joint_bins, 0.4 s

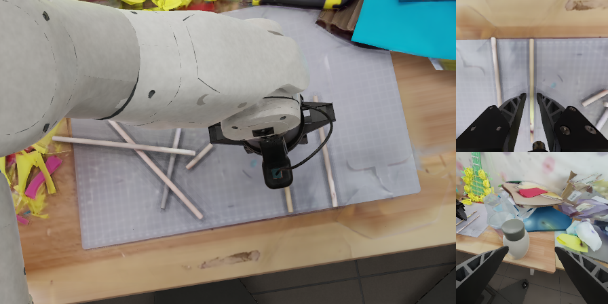R joints -127 -75 150 -122 7 30 73, 259 -410 164, 76 31 -57, 38 -93 1, 82. L joints 160 85 -118 -96 -13 -7 -30, 363 61 15, 0 -1 -100, -18 98 -1, 20. Camera 147 -2 872, 23 15 -96, 3 -99 -14

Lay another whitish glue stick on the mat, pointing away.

128 128 128 128 128 128 128 255 118 122 123 120 105 140 118 62
